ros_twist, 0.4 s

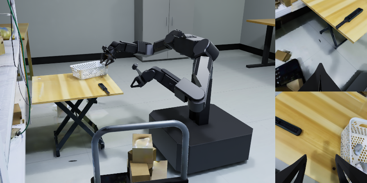R 502 -404 650, 66 20 -72, 46 -87 18, 54. L 444 96 623, 62 -49 -61, -63 -77 -2, 0. Camera 987 1689 1200, -32 -88 -34, -94 34 0

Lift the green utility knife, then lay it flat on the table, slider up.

right_twist: {linear: {x: 0.070, y: 0.131, z: -0.036}, angular: {x: -0.08, y: -0.13, z: 1.10}}
right_gripper: {position: 0.059}
left_twist: {linear: {x: 0.052, y: -0.171, z: -0.014}, angular: {x: 0.05, y: 0.06, z: -1.07}}
left_gripper: {position: 0.000}
